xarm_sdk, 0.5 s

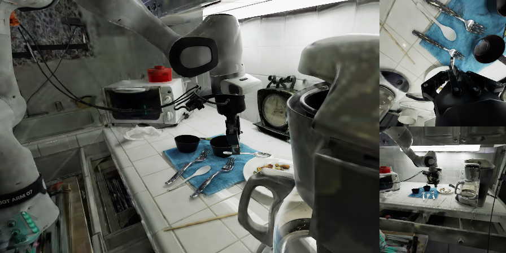R 547 -280 79, 7 -7 -99, 72 69 0, 10. Camera 162 -696 374, 47 81 -36, 85 -52 -7
arm.set_servo_cartesian([547.3, -280.3, 79.1, 179.9, 6.1, 134.0])
arm.set_gripper_position(99)

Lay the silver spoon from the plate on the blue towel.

arm.set_servo_cartesian([527.8, -255.6, 80.4, 180.2, 5.5, 148.6])
arm.set_gripper_position(0)
